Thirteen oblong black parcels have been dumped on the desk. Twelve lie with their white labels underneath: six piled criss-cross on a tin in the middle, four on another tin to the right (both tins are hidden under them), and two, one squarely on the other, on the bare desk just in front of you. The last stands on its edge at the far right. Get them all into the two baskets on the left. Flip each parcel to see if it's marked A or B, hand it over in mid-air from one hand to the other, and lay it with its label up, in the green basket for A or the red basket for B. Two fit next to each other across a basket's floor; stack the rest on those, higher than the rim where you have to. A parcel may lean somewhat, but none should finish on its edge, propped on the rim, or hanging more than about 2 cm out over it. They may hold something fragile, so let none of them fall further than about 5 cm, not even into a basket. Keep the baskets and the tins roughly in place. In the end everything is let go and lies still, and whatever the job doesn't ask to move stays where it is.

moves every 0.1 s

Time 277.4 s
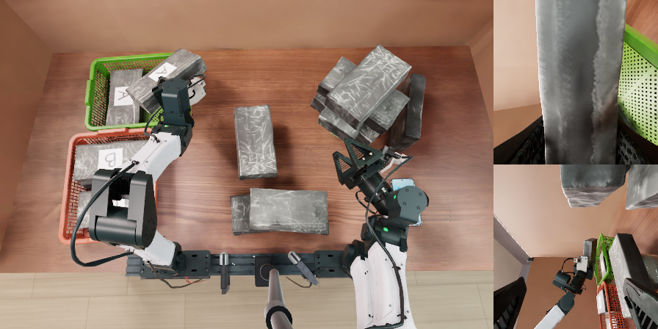C572 R550667317444497583501600505087 L431688378458543580529590467047

R530506512499523500500 L486488513505467495490
R528506512499523500500 L487487512506467494490
R527507511499523500500 L488487510507467495490
R520507508499518500500 L492485509510475496490
R518507507499517500500 L494484509512476497490
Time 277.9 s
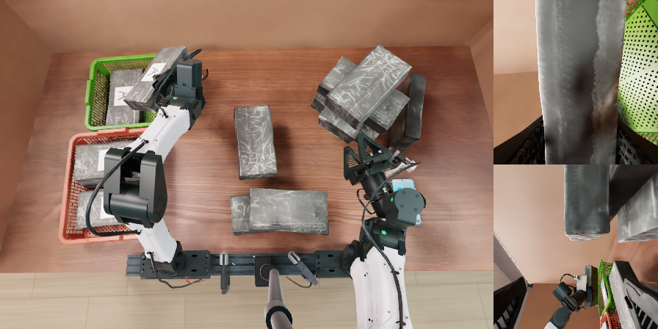C572 R558667321464496593502600505087 L426689379437549560543586474047

R517507507499517500500 L495486507509477498490
R516507506499516500500 L497488508509479498490
R517507506499517499500 L498488509510479498490
R517507505499519499500 L498488508510478498490
R515507504499516499500 L499488509511482500490
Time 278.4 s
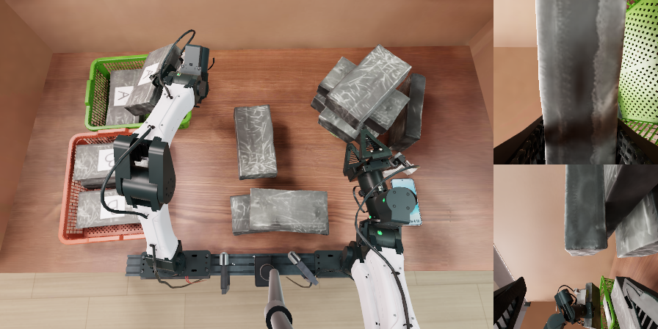C572 R560667324478496597502600505087 L423689379428554543552584482047

R516507503499518499500 L500488509512481500490
R516507503499519499500 L500489507510480500490
R515507503499520499500 L501489509511480500490
R517507502499520499500 L502491510513481501490
R517508501498516499500 L502491510513487503490
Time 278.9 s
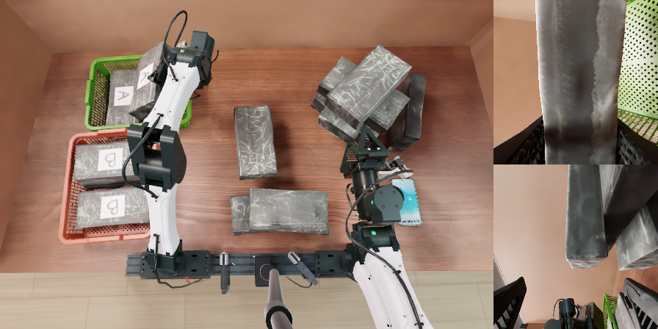C572 R561667325494495600501600505087 L422689378423558526558581493047

R516508500498512498500 L502491510513492504490
R512507499498508498500 L502491507509495505490
R507507499498505498500 L502490506507497506490
R505507499498504498500 L502492506505498506490
R504507499498503498500 L502493505504499507490
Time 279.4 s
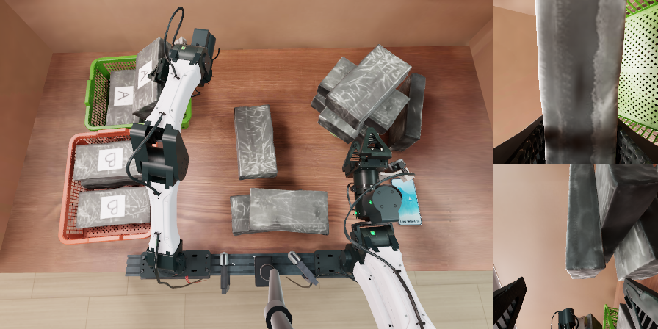C572 R564667325502496600502600504087 L423688379422556526559581502047

R503507499498502498500 L501494505503499506490
R502505499 L499495503502499505490
R501503500 L498496502502499503490
L498497500
hold
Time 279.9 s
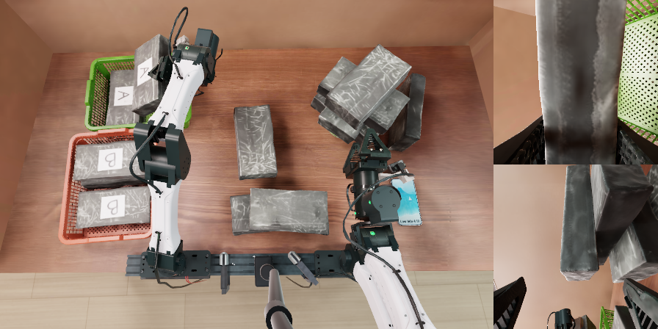C572 R565669325503497600503600503087 L423686380419552527555584504047

hold
hold
hold
R499500511 L499511502500501495490
R499500522 L498522503500502492490
R498502531 L493537499498502486490
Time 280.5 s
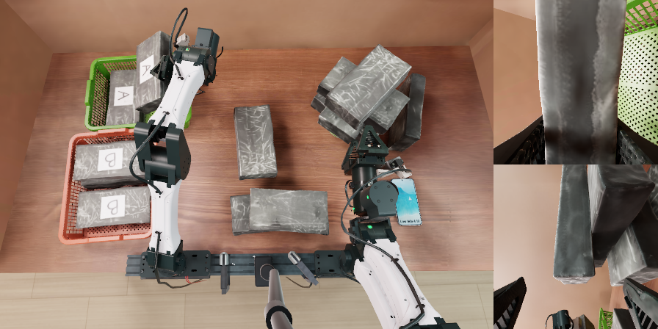C572 R564672329503499600504600501087 L424690383421553531558581509047

R498495534 L489546494494503482490
R498484527504500501500 L487531492495502484490
R499482526504500501500 L487523492497502484490
R500481528505500501500 L491520494500502484490
R500480530505500501500 L495517493500503487490
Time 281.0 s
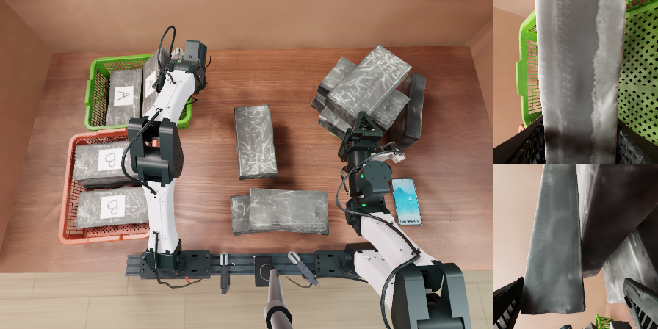C572 R564674340503503600504600497087 L420708383431567529571570507047

R501482528505500501500 L496513492498503491490
R502482522505500501500 L497505492498502493490
R502483517505500501500 L498498494499502493490
R502485511504500501460 L495495494500502489528
R502485508504500501460 L492494494501501486528
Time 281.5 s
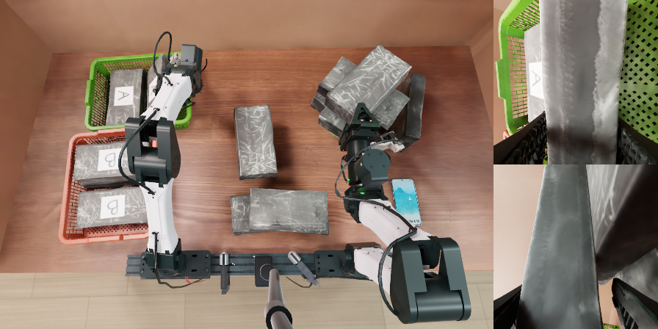C572 R564671346503499600504600501057 L420712382437572529576564506062

R502488506503500501460 L492494493501501481537
R502498504500500500460 L494498493501502477515
R502496504500500500460 L501505494501503474507
R502495504500500500460 L507510493500504472500
R501485503 L512513493500504471500
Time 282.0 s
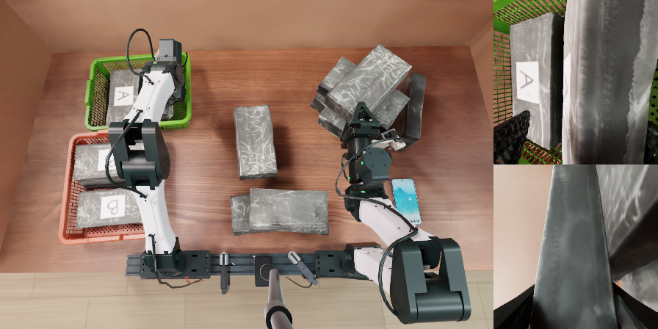C572 R564670346503499600504600501048 L417713383454583531589545509088

R499476503 L515513493500504471500
R487472500503498496490 L516510492501503474500
R474469497506496492490 L516506492501503478500
R461471496509495488490 L514502493500503484500
R456472495511494485490 L512498493500502488500
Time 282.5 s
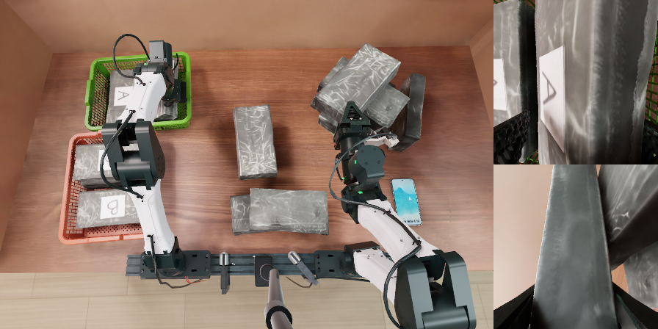C572 R555667345497500600512599500048 L422717383473591532596526508088

R459475495512496485490 L509496493500502491500
R463484495510497483490 L508491493500501492500
R462490494508498482490 L508486493500501493500
R466492494507498483490 L507482494501501494500
R465493493508498482490 L509470498503501494500
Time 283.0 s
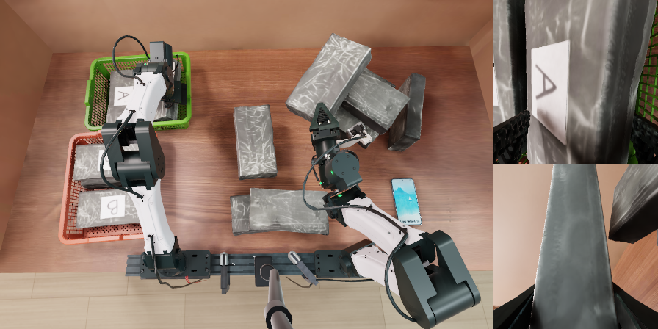C572 R537665343487493599532594511048 L423718380475593529597523507088

R463492493509497482490 L511460501504501494500
R467492494508497484490 L511457504505501494500
R466492494508496483490 L511449503507502494500
R463488494510496482490 L512446498507503494500
R468486496509496485490 L512454497506503494500
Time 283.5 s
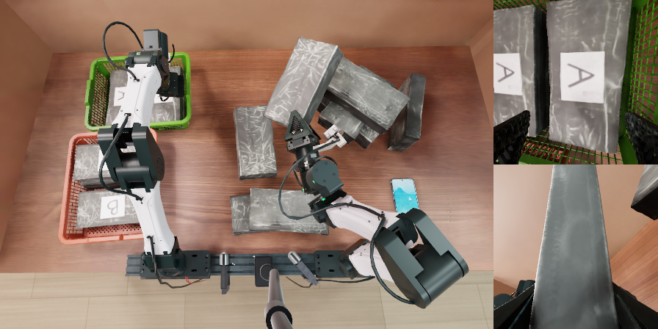C572 R522669340476492597552583519048 L423706380476592530597523509088

R469483497509496486490 L505455492508504492500
R469478498511496487490 L499458484509505491500
R467477497511495488490 L495462479508506490500
R468478497511495488490 L490466473507506490500
R469478497511495488490 L488472470507507490500
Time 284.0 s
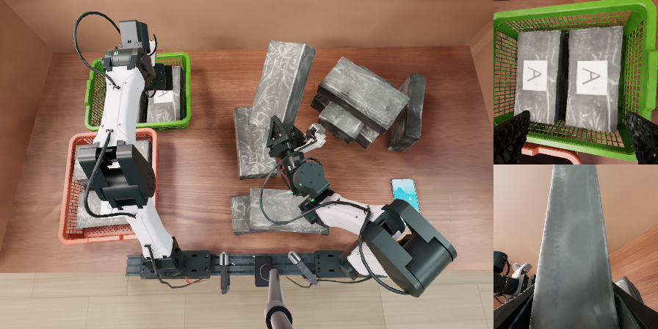C572 R511670338468493594566570528048 L419688377480588543598517511088

R469478498511494488490 L490476468506509489500
R469479497511494487490 L494474468507510489500
R469479497511493487490 L497472468508511489500
R469480496511492487490 L500472468509512489500
R469481496511491487490 L503471468509512489500
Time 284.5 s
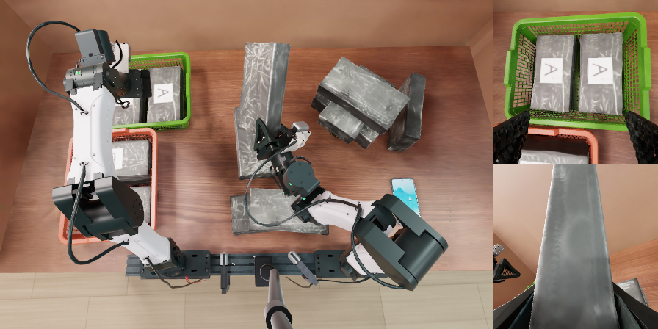C572 R502671337461495592577552536048 L412675367488584554599509509088

R469480496510491487490 L506471468510513490500
R469480495510491487490 L508472468510513490500
R471479495511490488490 L512473467511514490500
R473478496511490488490 L515473467512514489500
R474479496510490488490 L517475467512515490500
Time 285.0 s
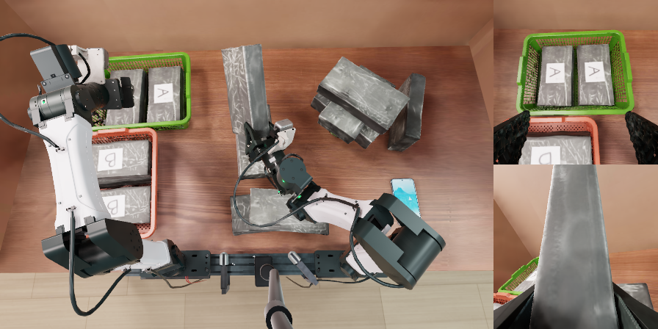C572 R495673336452500588583532545048 L410660355497575566600501503088

R475478495511490488490 L522475467513515490500
R477475495512490489490 L526477466513516490500
R478473495511490490490 L528479467513516490500
R481472496511490491490 L533482467514517491500
R483468496512490493490 L538486467515517491500
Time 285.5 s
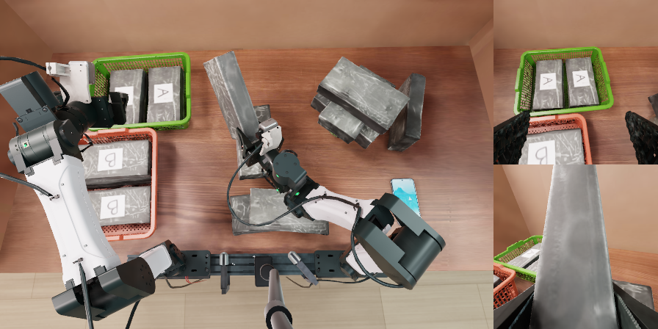C572 R490677335444510582583512555048 L415648344508561578600495494088

R486464497512491495490 L539489469514517491500
R489461498521493486490 L542494469514517492500
R491460499530494476490 L545500470514517492500
R493460500535495471490 L545504471512517492500
R495462500537496467490 L547509473511516492500
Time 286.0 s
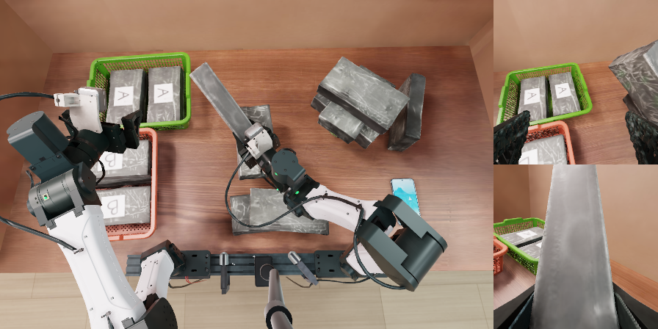C572 R488677334441513580575474560048 L428642333520543588598496480088

R495462501539496465490 L549515475511516492500
R495462501540497465490 L550520475509516492500
R495462501540497465490 L551524477508516492500
R496463501539497466490 L548527480506514493500
R496463501536497470490 L543530482504513493500
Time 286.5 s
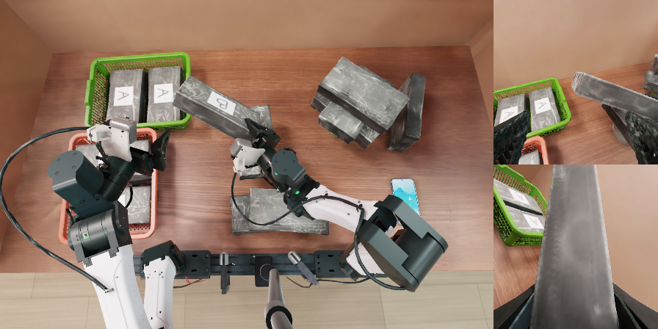C572 R489678334443514581542420543048 L444644324533526591594499467088

R495463501531497476490 L533528486502510494500
R495463501528497480490 L526526489500507495500
R495462501526497483490 L522527492499506496500
R495462501524498486490 L519525494499505497500
R495462501521498490490 L515523494498505498500
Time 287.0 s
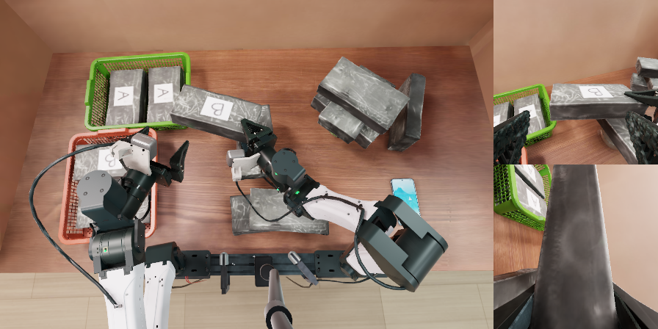C572 R490678335444513582510403522048 L453647321538518591592499461088

R495462501518498493490 L513522495498505498500
R496462501517498495490 L513522495498505499500
R495462501516498496490 L514521495498506499500
R495462501516498497490 L514521495498506499500
R495462501515498498490 L513520495498505499500
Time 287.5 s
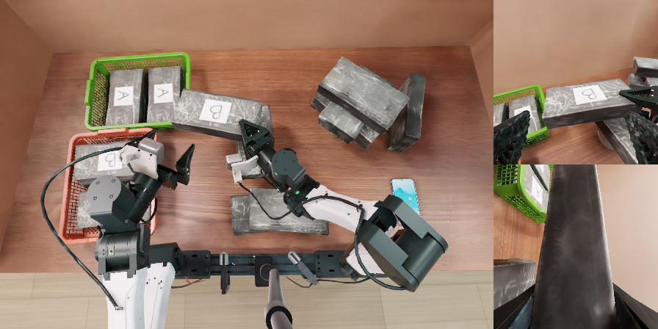C572 R490678335444512582493401510048 L456649320540516590592499460088

R495462501512498501490 L511520495498505499500
R495462501510498505490 L508518496497505499500
R495462501508499507490 L507517497497505499500
R495462501507499508490 L508516497497505499500
R495462501507499509490 L508516497497505499500
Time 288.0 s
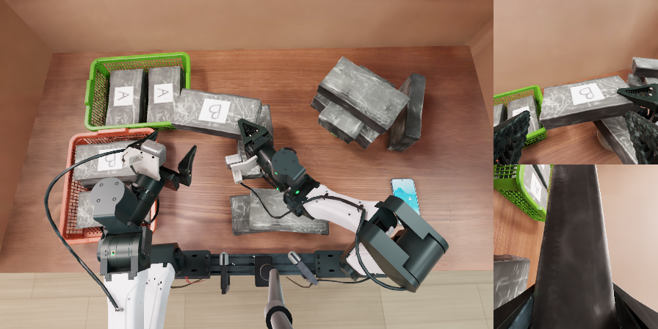C572 R490675336444509582490401505048 L457650320540515590592499460088

R497468501506499508490 L508517497497505499500
R498481500503499505490 L507513497497504500500
R498494499 L506506497499504500500
L505502498500503500500
L503503498
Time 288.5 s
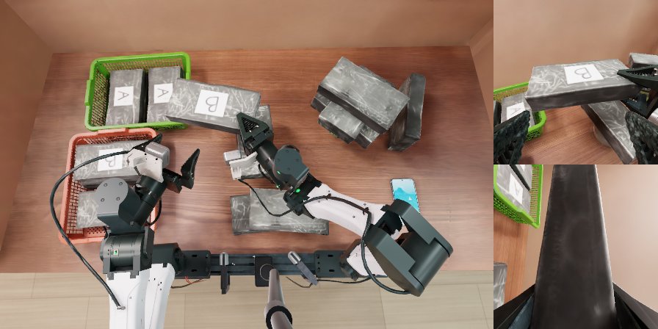C572 R489668336443503582495400500048 L458654319542517589590497458088

L502502499
hold
hold
hold
hold
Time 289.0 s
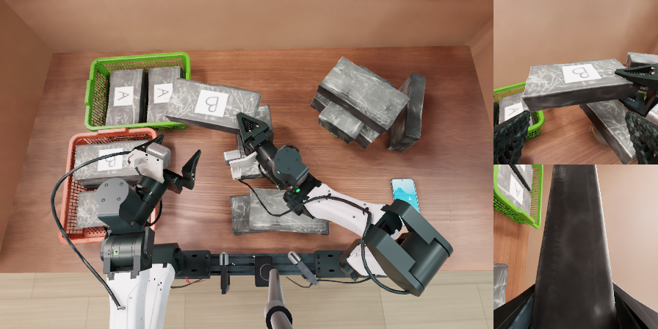C572 R489668336443503582495400501048 L459654319543517589590497457088

L499500500490496479500
L499500500481492458500
L499500501473489440500
L499500501469487432500
L499500501467486427500
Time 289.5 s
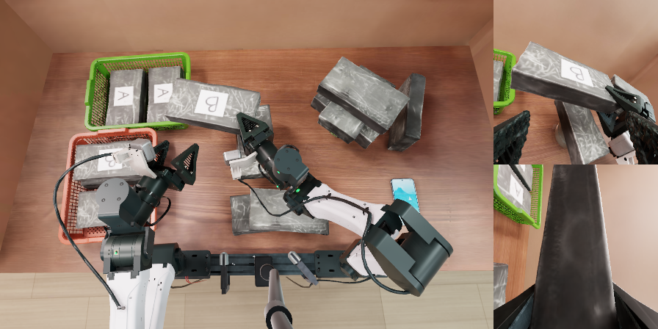C572 R489668336443503582495400501048 L459654319543516589577442473088

L499500501466486425500
L504506506475487440500
L509512511485487456500
L513520516492485466500
L509524521494480471500
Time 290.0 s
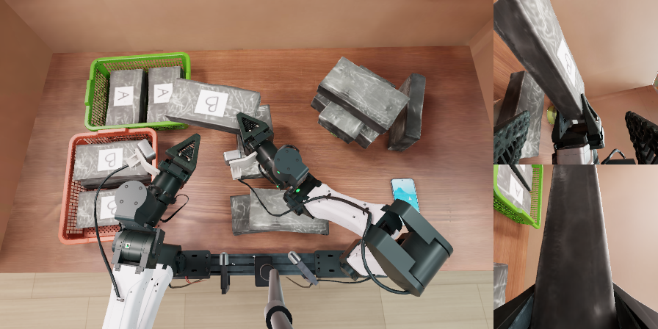C572 R489668336443503582495400501048 L467656321545507589527404493088

L504528524494477473500
L500531526493475475500
L497529527494477479500
L495524528495480483500
L493517530495484489500
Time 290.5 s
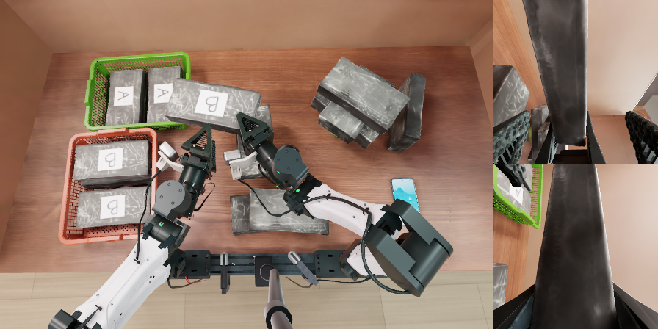C572 R489668336443503582495400501048 L473665331530499596500400499088

L494512531496489494500
L497505532498492496500
L499493532501495497500
L498485529502495497500
L497482524503496497500
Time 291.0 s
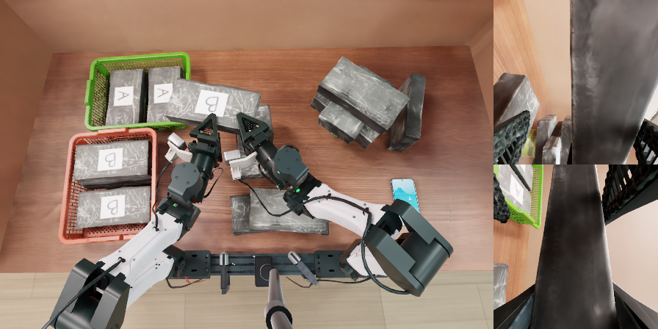C572 R489668336443503582495400501048 L474672340524505597499400506088

L496482517504497497460
L496482512504497497460
R500498500 L496487509502498498460
R500497500 L495495508500498499460
R500497500 L495495507500498499460
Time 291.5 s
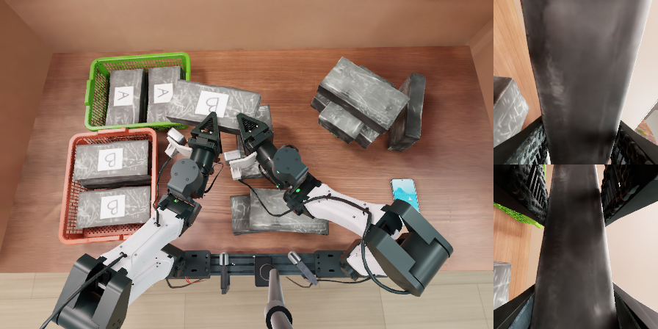C572 R489669336443505582494400502048 L474668342524501597497400502048

R500497500 L496496507500498499460
L495497507500497499460
R499499499500499500540 L495498506499497499490
R498500499501499500540 L494498504499497499490
R498501498500499499531 L494497503500497499490
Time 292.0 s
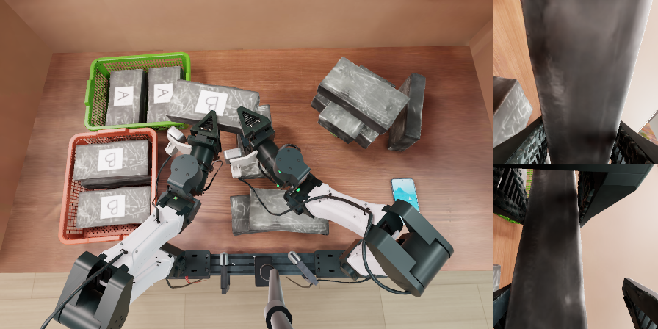C572 R489666336443500582498400499087 L474670344523505597497400505048

R499509499498500497500 L499490501504498500490
R500510500498500497500 L501490500504499500490
R500510500498500497500 L502491499503500500490
R500509500498500497500 L504492499503502501490
R507508491 L496492500503502501490
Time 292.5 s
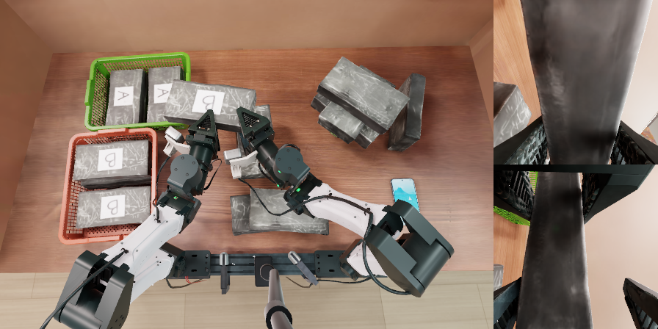C572 R489666336443502582497400500088 L472670344520504598497400504048

R514506482 L489493502502502500490
R526508474 L477496501500501500490
R533516471498501498500 L471499499499501501490
R527518479497501497500 L478501497499502501490
R531521484497502497500 L480505492497503501490
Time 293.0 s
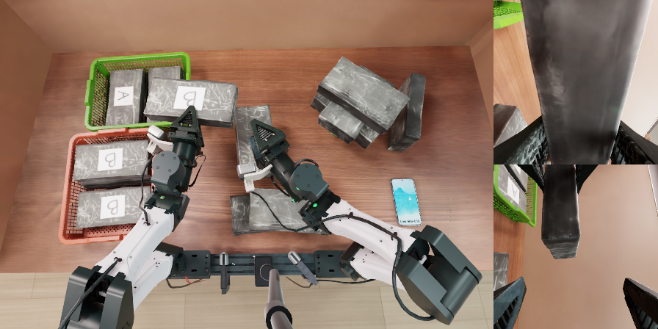C572 R498664327442499582499400497088 L460668346515504599497400504048

R537522487497502497500 L478511489494503501490
R543524486497502496500 L471513487493501501490
R545522488497502497500 L471514485493501501490
R544523489497501497500 L473516482492502501490
R543524489497501497500 L475517481492503501490
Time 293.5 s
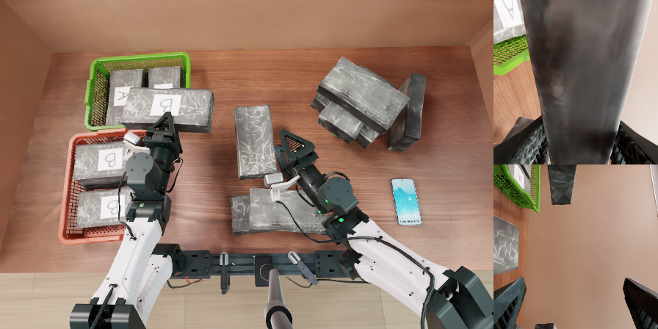C572 R515667321446499584498400498088 L443671342508514599497401514048

R529522491497499497500 L487514485495504501490
R528522492497498498500 L487514484495504501490
R532525493496499497500 L483518480493503500490
R538527491495499497500 L476519477492502500490
R536524491496498498500 L477517474493502500490
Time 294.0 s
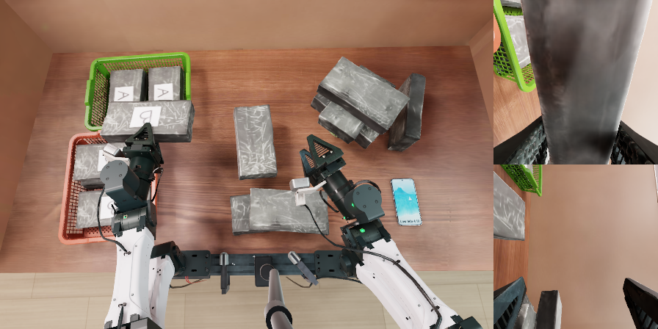C572 R532668319450498586497400496088 L430675335502522597496403522048

R534524491496496499500 L479516473493504500490
R529525492495495499500 L483513474494504501490
R527528492494494499500 L485510474495505501490
R526526493494494500500 L485506473496505501490
R524525493494494501500 L484501475498505502490
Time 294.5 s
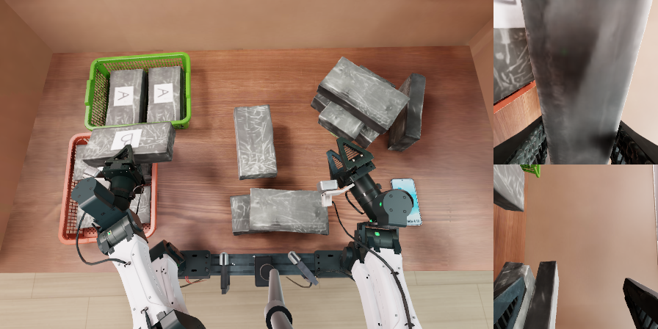C572 R548669319453496588494400493088 L416683323496535594492407535048

R526528496492494501500 L485497475499506503490
R530530497491494502500 L486497474499507503490
R528529497491495503500 L489498477499507503490
R527526498492494504500 L491497478500508503490
R529522500494495504500 L491498478500508503490
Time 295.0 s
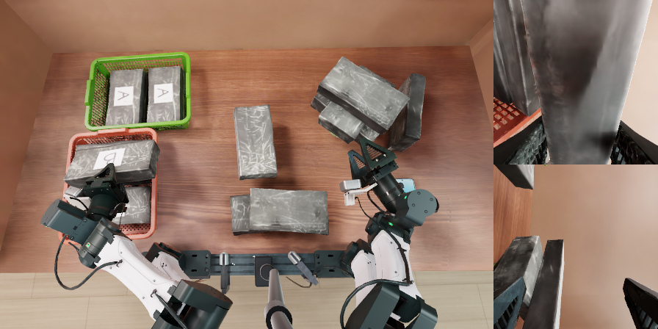C572 R563674320452499588491401494088 L405686310493544590489410543048

R530521502493496505500 L491497480501507504490
R532516505494497505500 L493495483502507505490
R534513508495498504500 L494495483503507504490
R536513510495498504500 L492495483503506504490
R537512511496499504500 L491496483503506505490
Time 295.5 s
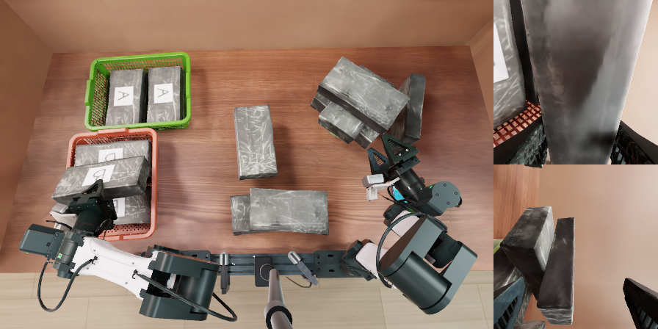C572 R579679325452501587493400498088 L399688300493549587487413548048

R536512512497500504500 L492495485503506505490
R533513512496500504500 L493495487504505505490
R527513509496500505500 L495494490505505505490
R523511508497501504500 L497494493505504504490
R520512506496501505500 L498494495505504503490
